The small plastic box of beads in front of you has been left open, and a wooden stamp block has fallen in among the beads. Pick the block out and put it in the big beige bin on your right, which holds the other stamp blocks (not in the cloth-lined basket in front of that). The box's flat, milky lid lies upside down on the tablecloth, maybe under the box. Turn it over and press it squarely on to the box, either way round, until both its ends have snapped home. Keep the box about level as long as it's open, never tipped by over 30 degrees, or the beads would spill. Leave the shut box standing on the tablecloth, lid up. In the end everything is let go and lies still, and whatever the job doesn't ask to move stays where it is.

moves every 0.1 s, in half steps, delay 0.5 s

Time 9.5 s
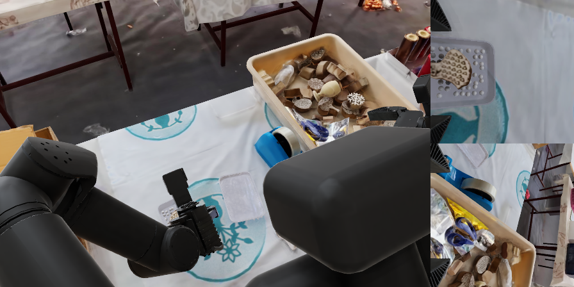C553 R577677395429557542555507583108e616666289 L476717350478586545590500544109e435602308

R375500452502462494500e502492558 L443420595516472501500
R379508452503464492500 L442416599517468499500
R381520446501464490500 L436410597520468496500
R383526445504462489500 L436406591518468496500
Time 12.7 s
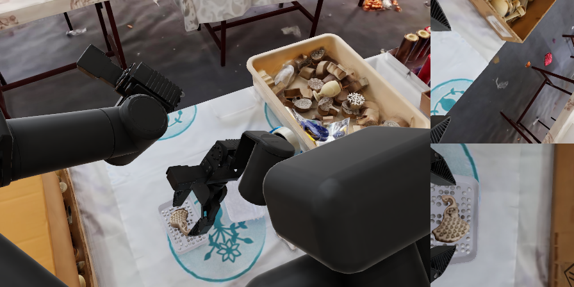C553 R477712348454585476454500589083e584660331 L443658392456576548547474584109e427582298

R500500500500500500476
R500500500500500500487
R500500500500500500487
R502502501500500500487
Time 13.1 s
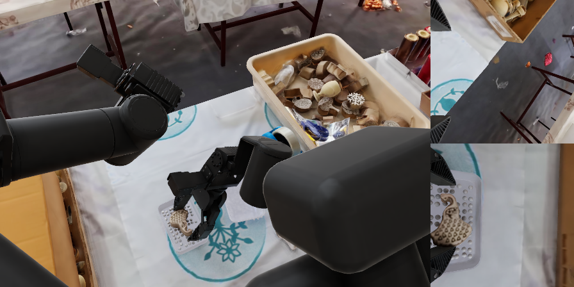C553 R477717348454585476454500589079e584660331 L443658392456576548547474584109e427582298

R502500501
R500500500
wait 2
R501478503
R503454503
R512434521501504503490
R523432533499506502490
R548438558497512501490
R565442572497516501490
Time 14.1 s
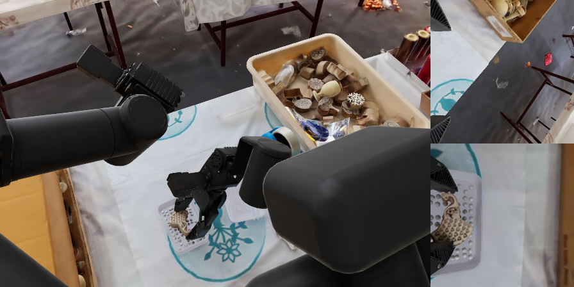C553 R477716347455586475454501589068e585660332 L443658392456576548547474584109e427582298

R585450587497520501490
R593454590497520503490
R601456588499520502490
R603454585499520502490
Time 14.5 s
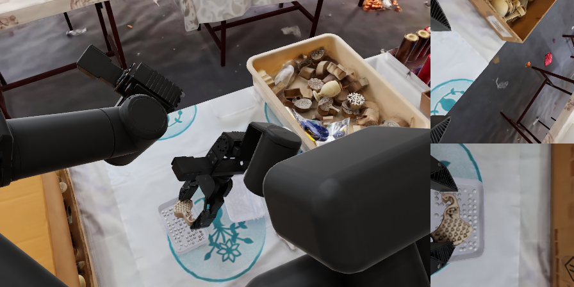C553 R482703353453585475457503590068e589657335 L443658392456576548547474584109e427582298

R603446578501518503490
R603442576504518501490
R599436575504518499490
R597434576504522499490
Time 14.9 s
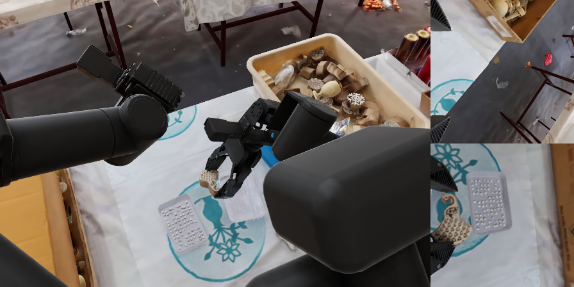C553 R501694370449584480470504595068e601653338 L443658392456576548547474584109e427582298

R593438581505526497490
R592444585503528497490
R595458588501530496490e542454514 L537524491493512502500
R601472590502534494490e541456509 L574548480487524502500
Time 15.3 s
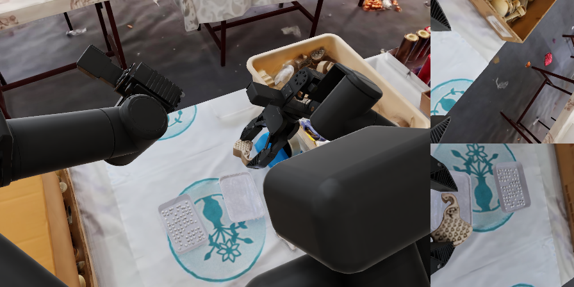C553 R521683385447584487482504598068e614648339 L443658392456576548547474584109e427582298

R610492589504536493490 L605570469482532503500
R610508583504534495490 L610574467480534502500
R615528572499534496490 L616576461480536502500
R617536566499534496490 L615574458480536502500
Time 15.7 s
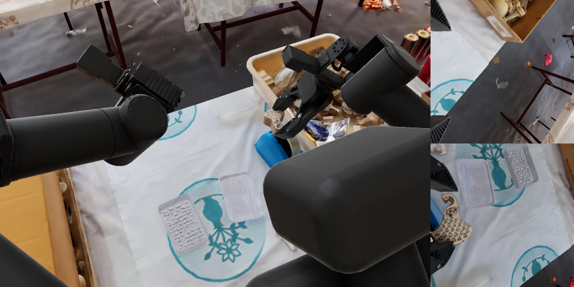C553 R539673401447585498501503600068e623641340 L445659392456576548548475584109e428583299

R613550559501534496490 L616576454481536500500
R609558553501532498490 L614574454481536500500
R592580541500534500490 L614572449481536500500
R577594534499536502490 L612570449481536500500
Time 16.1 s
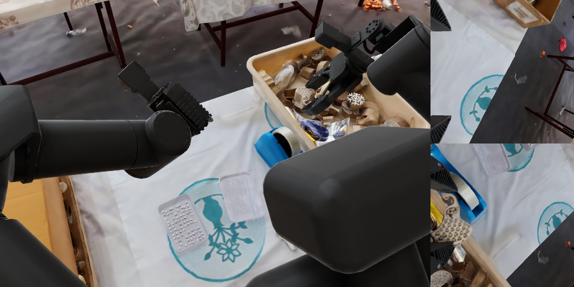C553 R561674417452587512525500597068e629637339 L466673386466581547567486573109e432586305

R551602519497530503490 L611570446482536498500
R535598514497526503490 L609570443482536498500e544550527
R516576508497518503490 L595560449484530499500e535552520
R509556503497510501490 L582550456486524498500
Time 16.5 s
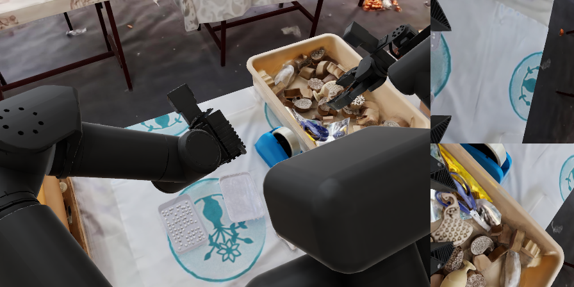C553 R583685429458587525548498588068e630640335 L489687377478587543584494555109e440591312

R505530504 L558532471491516497500
R502518501 L538520481494512498500
R500508500 L517508493e499526497
L508504496e495522496
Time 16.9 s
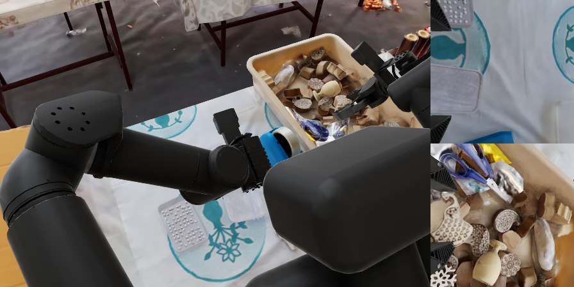C553 R591703432462587531563500578068e627647331 L510700366488592536594500533109e448597317

L501502496
hold
hold
R499500502502500501520 L498524499
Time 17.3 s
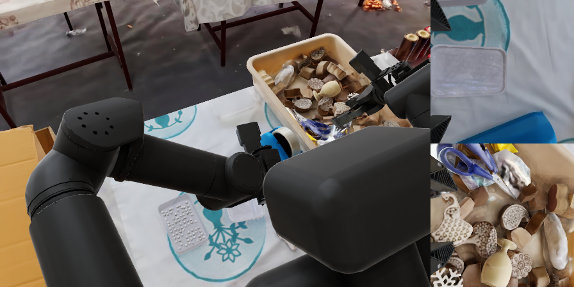C553 R592707433462587531564500577068e625649331 L519704362492594533597500524109e452602319

R500500500502500501520 L494548498
R500498500500500500517 L489566494497498501500
R498494499500500500508 L490566492e500562487
R496480499 L493554496e497562484
